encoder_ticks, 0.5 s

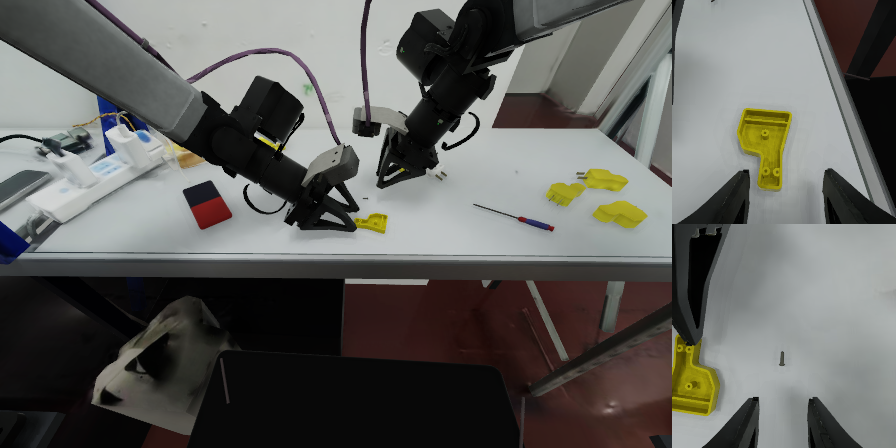R joints 35 130 100 -41 -23 -47, 379 -60 52, 2 48 -88, 100 -8 -1, 24. L joints -39 128 73 4 46 40, 305 -2 30, -11 -83 -55, -99 12 2, 38. Camera -6 4 338, 69 3 -72, 3 -100 -2
2442,3532,3185,1581,1792,1513,24,1602,3507,2877,2088,2566,2508,38

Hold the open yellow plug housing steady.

2442,3532,3185,1581,1792,1513,24,1600,3537,2891,2118,2541,2487,39
